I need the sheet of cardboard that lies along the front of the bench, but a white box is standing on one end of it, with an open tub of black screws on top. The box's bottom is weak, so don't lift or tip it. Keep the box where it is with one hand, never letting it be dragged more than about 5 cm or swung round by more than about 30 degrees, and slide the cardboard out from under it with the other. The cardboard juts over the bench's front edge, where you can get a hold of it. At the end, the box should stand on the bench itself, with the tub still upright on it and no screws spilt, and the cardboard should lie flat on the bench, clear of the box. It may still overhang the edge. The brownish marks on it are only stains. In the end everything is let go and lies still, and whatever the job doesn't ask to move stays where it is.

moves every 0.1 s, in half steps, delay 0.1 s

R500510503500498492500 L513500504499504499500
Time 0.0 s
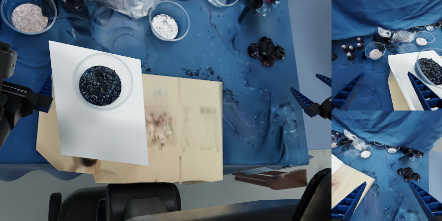C570 R649647305463559572589499546101e654623196 L470649296517558579598500479101e464629181

R500520503500498486500 L524500509499508499500
R497542506500490467494 L556500519496520499500
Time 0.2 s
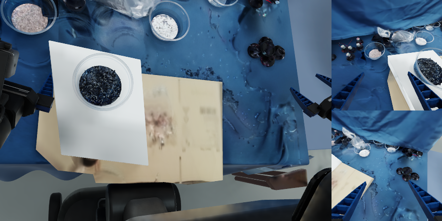C570 R650648305465561572589496546101e653624196 L472649297519559579597500477101e463629182

R499564507501486449494 L582500527493530499500
R489566503504480449491 L592494531493534499500
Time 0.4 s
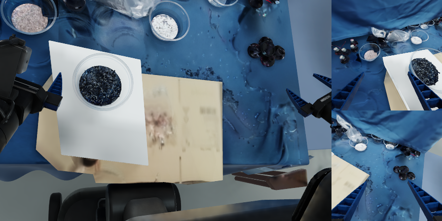C570 R651654306473565571585482549097e653624195 L478650299525560576595499469101e461629187

R483562498505474450494e487502479 L590494527494534500500
R481562491507472452491 L590492524494536503500
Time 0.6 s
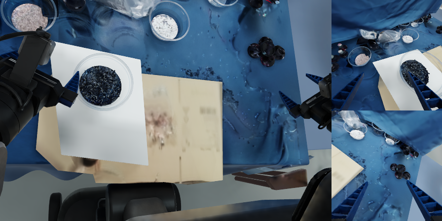C570 R650660307481568571575464555092e651625194 L487649302534562570591498458101e457629195

R474562484510468454493 L593492521494536503500e457476583
R470564477509466459490 L593490518495536506500e459468588
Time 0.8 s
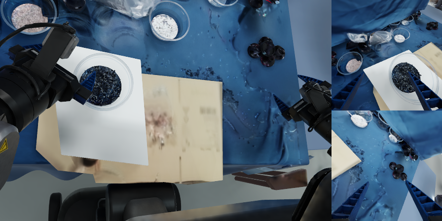C570 R649666306486569571560449561086e650625191 L497649304542564564584497447101e454628203

R467568471507466460493 L591494511495538509500
R465566464510468463490 L589494507495538509500
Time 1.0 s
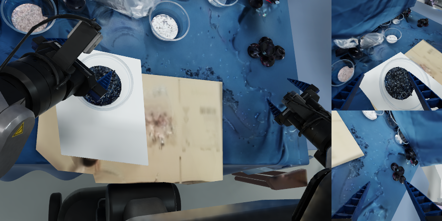C570 R646672304488568572542437566080e647625187 L506648306549566557577498436101e451625212

R465568456513468466493 L586494504495536511500e488462598
R466566446512474470489 L582496503495534514500e488452598
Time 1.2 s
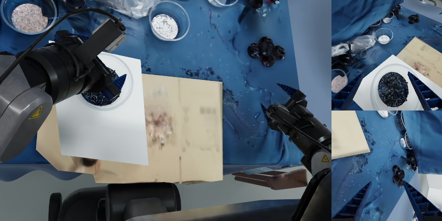C570 R642678301488565575524429566074e645624183 L516647306554569548568499426101e450623222

R468562440510478474492 L575500499495532514500
R467550439512484478490 L571502495493532516500
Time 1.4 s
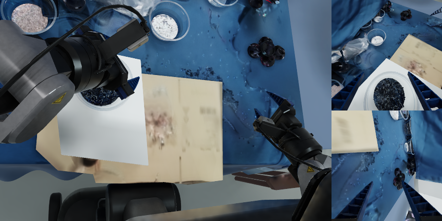C570 R639683297488562578509423563067e643622178 L524647306555573540558501419101e449619232

R470544436512488481494 L569504491493530516500e520460587
R470534433512490487491 L565506489495528517500e521452583
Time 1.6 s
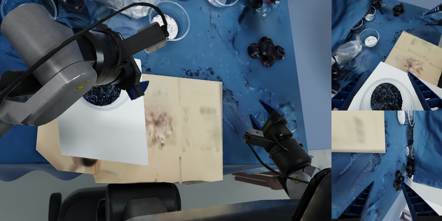C570 R636687291489558581499419558061e642619174 L531648305555577532549501413101e452616241

R472530430511492488494 L555512488495528520500
R471522429511496491493 L553516484492526520500
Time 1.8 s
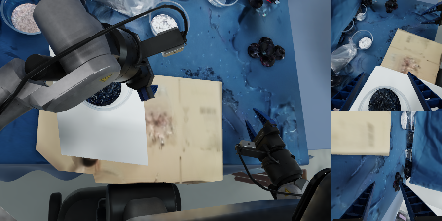C570 R633690285489554584492416553055e641616171 L537649304553581525540502408101e455612249

R469516427511496494500 L553518481492526523500e548460572
R468510423513496498500 L546522480494524524500e546452568
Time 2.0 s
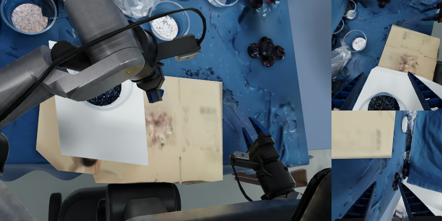C570 R630691279489549586489413548051e641613168 L542651302548586517531502405101e460609256

R466506419513498501500 L540524480494522524500
R463504413511498502500 L533530476492520526500
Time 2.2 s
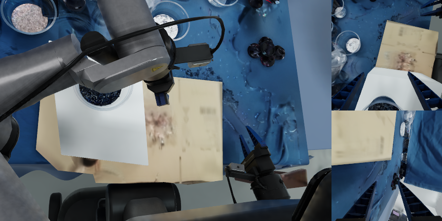C570 R627690271489544589488410543050e642610166 L547653300541590512523502403101e465605262

R462500409511498505500 L530532476494518527500e562464548
R459502401509496508500 L525536477494516530500e562456545
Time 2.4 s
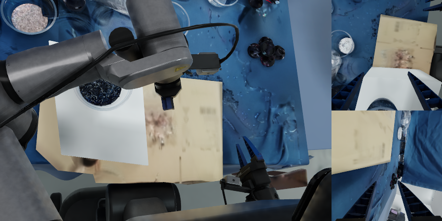C570 R624690265488540591488409539050e641608165 L549656298536593507517501402101e470604266

R456504395507496510500 L519538477495516531500
R457512388503496508500 L510542474497514533500
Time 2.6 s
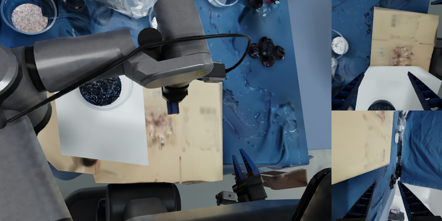C570 R619689253485534593491406533050e640606163 L552661295523597503510500401101e478599272

R457522383500496508500 L508544474497512533500
R467534395496496504500 L501538479498510531500
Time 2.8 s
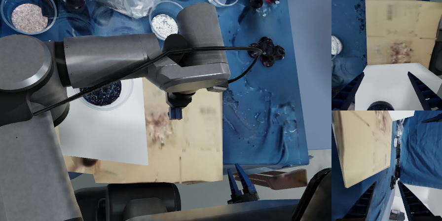C570 R614690242483532593494405531050e638606162 L554665292512599500505500400101e486597274

R473542412492498500500 L498534482501506528500e561466516
R483532443494500497500 L495524487501504520500
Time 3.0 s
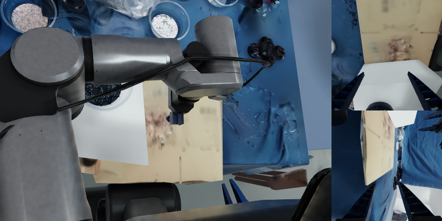C570 R611694231481533592494406533050e635607161 L554669290501600499503499400101e492594276

R489522465 L497516494502504513500
R495510487 L496508499500502506500
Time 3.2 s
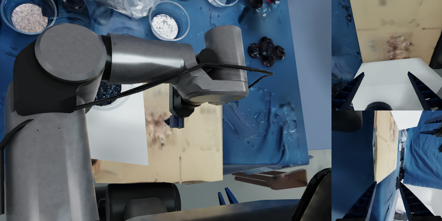C570 R610696226482535592493406534050e633608160 L554671289495600500501500400101e496592277

R497504497 Le507482504
Le503482503
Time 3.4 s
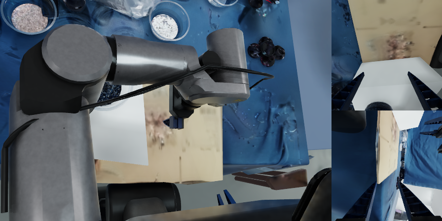C570 R609697225482535592493406534050e632609160 L554672288494600500500500400101e497592277

L497498503
hold
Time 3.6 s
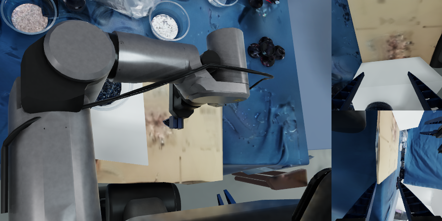C570 R609697225482535592493406534050e632609160 L553672289494600500500500400101e498590278

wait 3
R490510502506498503500 L496514502500500506500
R480518506513498504500 L490528502500500508500
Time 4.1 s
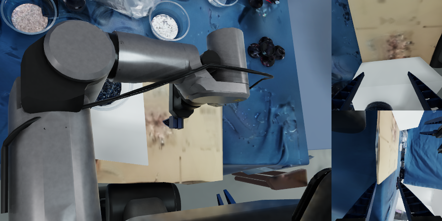C570 R609698225482534592493406534050e632610161 L553672289493600500501500400101e498590278

R467530515526496505500 L483546503500500514500
R455538521533494506500 L477560504499500518500e542500499
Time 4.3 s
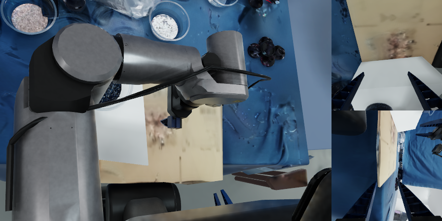C570 R607699225480528594495404527050e628617165 L552676289489599500501500400101e500591277

R456538544524496503492 L476564499499500518500e545498499
R460530564517496502492e433588610 L473558508502502518500
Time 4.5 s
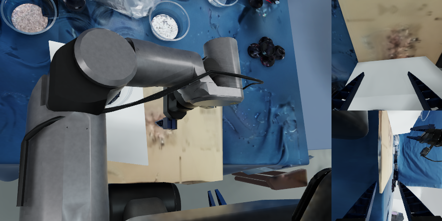C570 R603703227479517596496402517048e621628174 L550682289483599500501500400101e504592277

R472518567509498503488 L475546501500502511500
R481512561503498500491 L477536495
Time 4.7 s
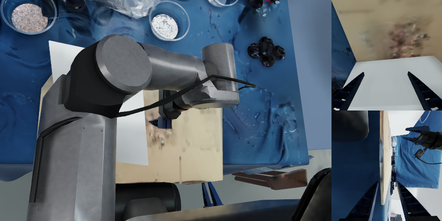C570 R599706234478513597497401512041e616635182 L547688290477597500501501400101e507593277

R493502540503500500493 L483522498e504484504
R499500524 L489514498e509474505
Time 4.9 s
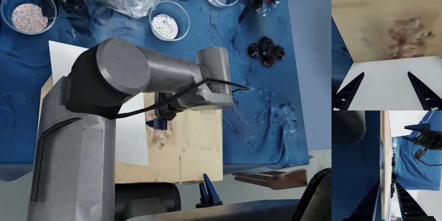C570 R597707238477512597497401512035e616636183 L545690290476597501500501400101e507595276

R502500513500500500466 L492502506
R504500507500500500467
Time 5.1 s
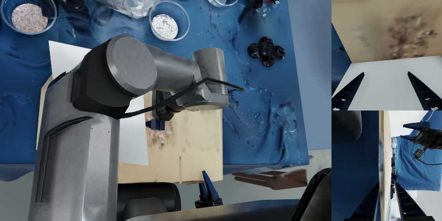C570 R596707241477512597498401511025e617636184 L544692290476597500500500400101e508592277

R504496501501502499483
R503498500501502499490
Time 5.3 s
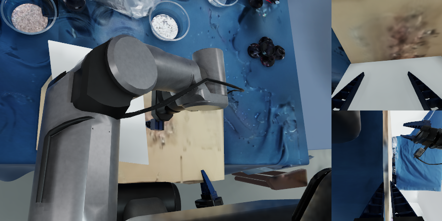C570 R597707242477512597498401512011e617636184 L544692290476597500500500400101e508592277

R503498500500500500490
R503500500500500500490
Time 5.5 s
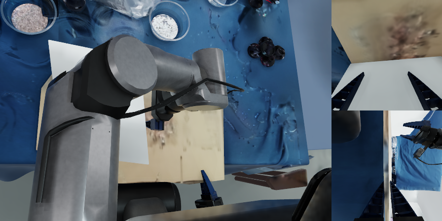C570 R597707242477512597498401511011e617636183 L544692290476597500500500400101e508591277

hold
hold
